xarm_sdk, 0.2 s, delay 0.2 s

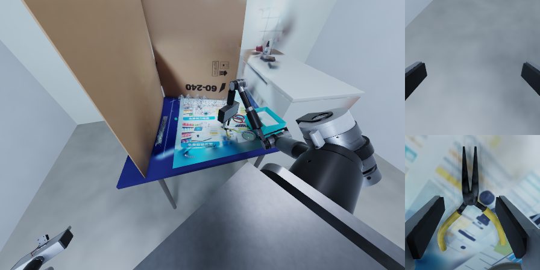R 537 -629 40, 1 0 -100, 5 -100 0, 42. L 647 416 -130, 74 1 -67, 0 -100 -2, 82. Base. Head -40 45. Camera 125 -52 657, 53 -46 -72, -65 -76 0
right.set_servo_cartesian([537.4, -629.4, 40.1, 179.8, -0.3, 2.7])
right.set_gripper_position(431)
left.set_servo_cartesian([646.7, 416.1, -130.0, -178.1, -47.7, -1.5])
left.set_gripper_position(848)
base.move(0.0, 0.0, 0.0)
head.move(-40.0, 44.9)

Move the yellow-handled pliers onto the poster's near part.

right.set_servo_cartesian([538.0, -628.0, 32.1, 179.9, -0.4, 2.7])
right.set_gripper_position(420)
base.move(-0.2, 0.0, 0.0)
head.move(-39.9, 44.9)
